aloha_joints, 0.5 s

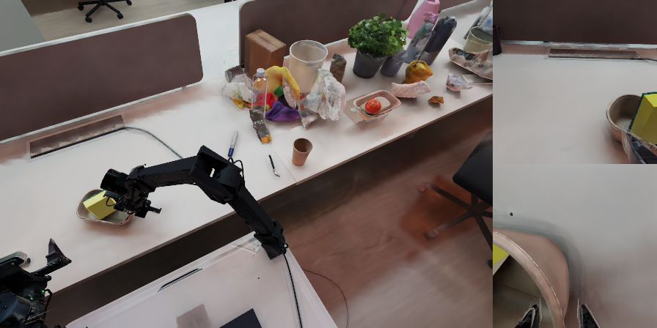R joints 50 117 86 -33 -1 87, 312 67 40, 24 33 -91, -56 -72 -41, 27. L joints 1 3 2 -5 3 -5, 246 300 152, 99 -3 -13, -1 -99 10, 88. Camera -202 -86 862, 51 -28 -82, -46 -89 1
[0.024, 0.046, 0.035, -0.089, 0.061, -0.087, 1.00, 0.873, 2.041, 1.496, -0.580, -0.015, 1.518, 0.31]

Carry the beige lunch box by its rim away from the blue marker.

[0.024, 0.046, 0.035, -0.089, 0.061, -0.087, 0.64, 0.874, 2.040, 1.489, -0.564, -0.006, 1.516, 0.02]
